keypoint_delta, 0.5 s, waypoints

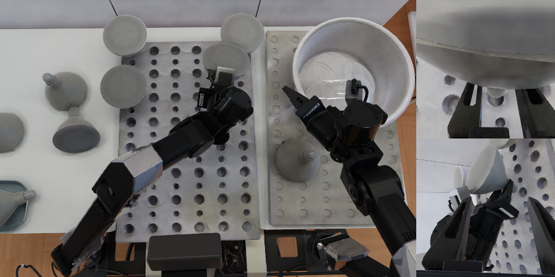R 182 639 222, -47 45 76, 52 84 -18, 56. L 40 777 306, 9 54 83, 99 5 -14, 31. Camera 868, 1 98 20, 100 -1 0

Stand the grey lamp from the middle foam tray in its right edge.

R500500500498496501503503500 L548537474463447531526440524
